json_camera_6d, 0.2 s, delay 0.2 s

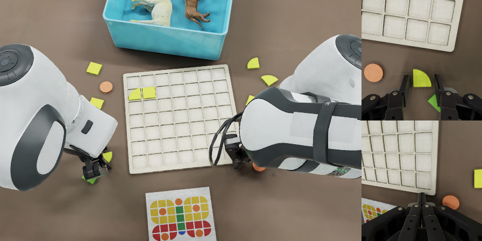R 104 76 904, -36 46 81, 93 8 37, 0. L -145 68 917, 20 40 89, 26 86 -44, 38. Camera 860, 0 -46 -89
{"right": {"position": [0.104, 0.076, 0.904], "rotation": [-0.107, -0.883, 0.457, 0.926, 0.078, 0.368], "gripper": 0.000}, "left": {"position": [-0.145, 0.068, 0.917], "rotation": [0.946, -0.316, -0.068, 0.255, 0.859, -0.444], "gripper": 0.038}}

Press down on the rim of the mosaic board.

{"right": {"position": [0.101, 0.079, 0.915], "rotation": [-0.109, -0.887, 0.449, 0.924, 0.076, 0.374], "gripper": 0.000}, "left": {"position": [-0.147, 0.068, 0.912], "rotation": [0.947, -0.316, -0.057, 0.260, 0.859, -0.441], "gripper": 0.054}}
